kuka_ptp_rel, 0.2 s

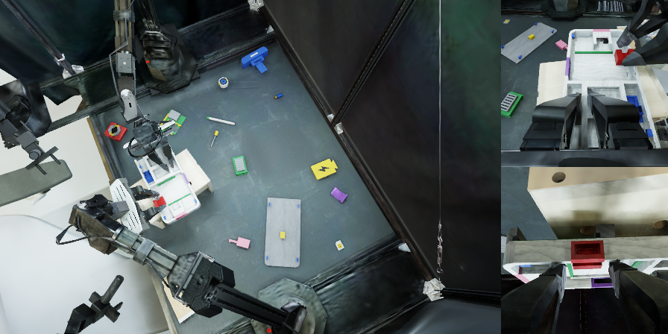R joints 36 39 -39 -31 109 -62, -186 -29 163, 59 3 -81, -6 100 -1, 33. L joints -29 -7 38 72 27 -91, -124 54 161, 5 -82 -58, -100 -6 0, 7. Camera -40 -298 1037, 13 27 -95, 90 -44 0

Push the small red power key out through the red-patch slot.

R: PTP_REL {A1 -2.01, A2 -1.61, A3 1.13, A4 3.88, A5 -1.04, A6 -2.02}
R: GRIP(33.0)
L: GRIP(0.0)
